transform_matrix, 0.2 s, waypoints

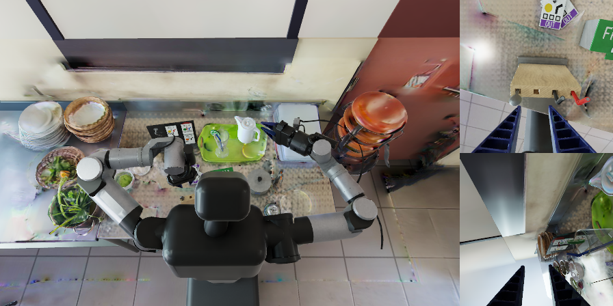R 482 -203 353, 67 71 -22, -19 -12 -97, 30. L 245 140 242, 3 0 -100, 34 -94 1, 34. Camera -162 -31 1309, 47 -2 -88, -1 -100 2
right matrix: 0.717 -0.189 0.671 0.482 -0.695 -0.120 0.709 -0.203 -0.053 -0.975 -0.217 0.353; gripper: 0.030
left matrix: 0.941 0.337 0.033 0.245 0.337 -0.941 0.004 0.140 0.032 0.007 -0.999 0.242; gripper: 0.034

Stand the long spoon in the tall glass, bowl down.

right matrix: 0.717 -0.190 0.671 0.482 -0.695 -0.121 0.709 -0.203 -0.054 -0.974 -0.219 0.353
left matrix: 0.952 0.304 0.024 0.224 0.304 -0.953 0.002 0.153 0.023 0.006 -1.000 0.239; gripper: 0.035
